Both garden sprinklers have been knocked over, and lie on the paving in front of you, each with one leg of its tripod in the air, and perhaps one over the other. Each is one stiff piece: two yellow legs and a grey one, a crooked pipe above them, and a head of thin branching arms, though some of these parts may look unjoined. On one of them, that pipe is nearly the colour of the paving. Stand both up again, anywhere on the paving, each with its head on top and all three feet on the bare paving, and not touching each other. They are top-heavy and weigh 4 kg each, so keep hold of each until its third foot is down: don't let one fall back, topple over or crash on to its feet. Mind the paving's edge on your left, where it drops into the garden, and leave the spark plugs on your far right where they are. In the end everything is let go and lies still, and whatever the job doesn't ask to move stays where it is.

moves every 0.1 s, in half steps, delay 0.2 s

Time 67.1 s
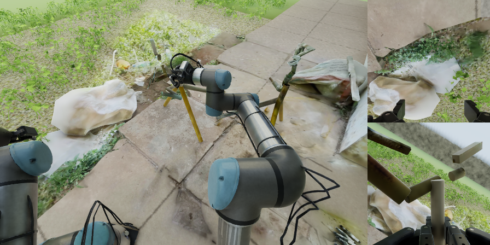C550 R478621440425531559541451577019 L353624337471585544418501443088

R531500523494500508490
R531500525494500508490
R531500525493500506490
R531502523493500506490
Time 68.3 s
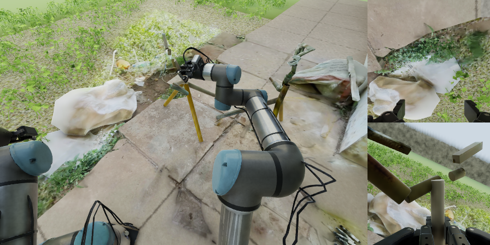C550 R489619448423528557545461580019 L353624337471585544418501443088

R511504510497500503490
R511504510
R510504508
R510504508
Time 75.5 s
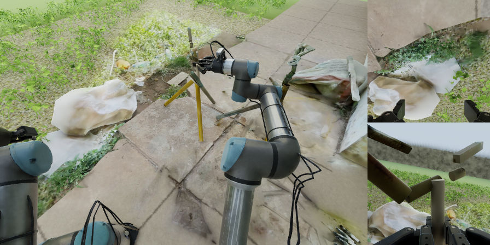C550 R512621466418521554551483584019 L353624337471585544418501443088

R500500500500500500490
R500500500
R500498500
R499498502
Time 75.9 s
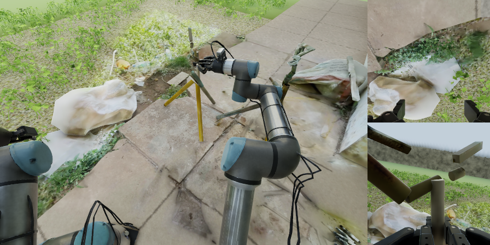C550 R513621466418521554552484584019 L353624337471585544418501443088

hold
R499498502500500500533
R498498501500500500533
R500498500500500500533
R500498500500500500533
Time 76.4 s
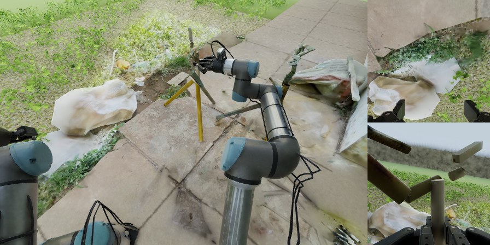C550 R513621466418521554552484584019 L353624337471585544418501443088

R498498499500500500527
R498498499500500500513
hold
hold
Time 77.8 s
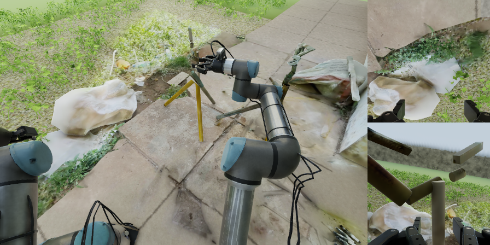C550 R513621466418521554552484584051 L353624337471585544418501443088

R532494481
R527496485
R526496487
R524496488
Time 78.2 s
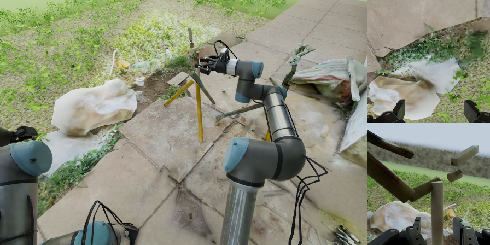C550 R517619463419521554552484584051 L353624337471585544418501443088

R522496490
R522496490
R520498491
R518498491
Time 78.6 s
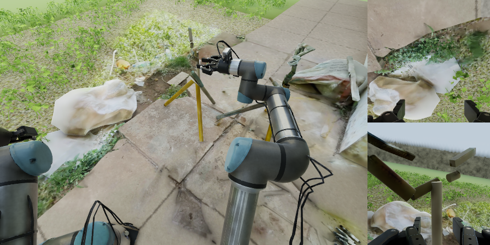C550 R519619462419521554552484584051 L353624337471585544418501443088

R516498492
R517498493
R515498494
R515498494
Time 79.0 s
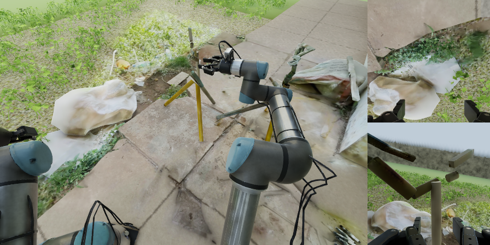C550 R521618461419521554552484584051 L353624337471585544418501443088

R513500494
R511500495
R512500497
R512500497
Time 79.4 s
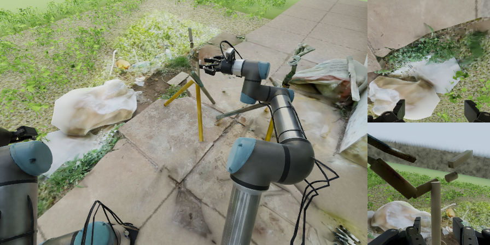C550 R522618460419521554552484584051 L353624337471585544418501443088

R512500497
R512500497
R512498497
R512498497
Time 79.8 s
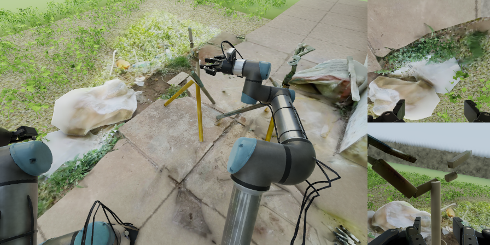C550 R523618459419521554552484584051 L353624337471585544418501443088

R511498495
R511500495
R510500497
R508500498
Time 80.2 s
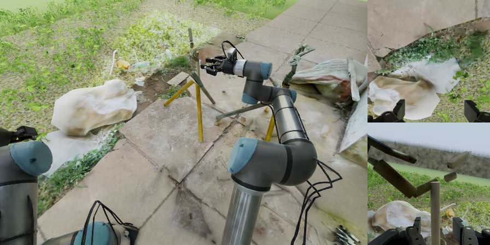C550 R524618459419521554552484584051 L353624337471585544418501443088

R506500500
R504502501
R504502501
R504502501
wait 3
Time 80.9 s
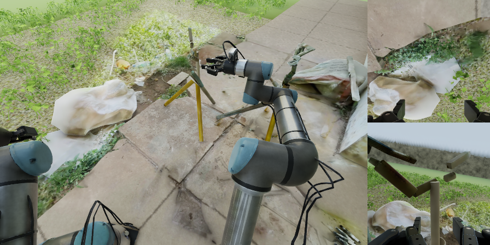C550 R525617458419521554552484584051 L353624337471585544418501443088

hold
hold
hold
hold
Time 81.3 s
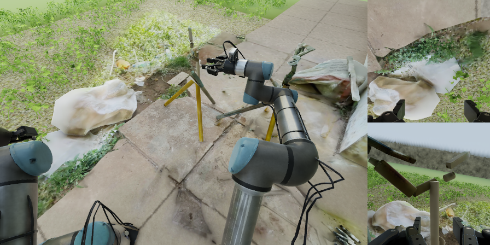C550 R525617458419521554552484584051 L353624337471585544418501443088

hold
hold
hold
hold
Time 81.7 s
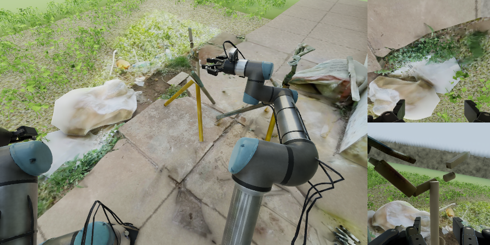C550 R525617458419521554552484584051 L353624337471585544418501443088

hold
hold
hold
hold
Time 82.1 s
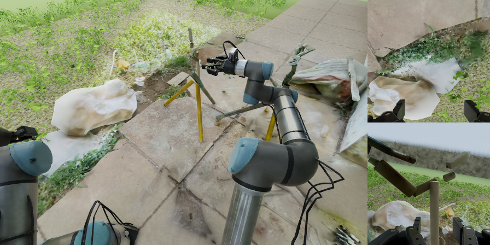C550 R525618458419521554552484584051 L353624337471585544418501443088

done
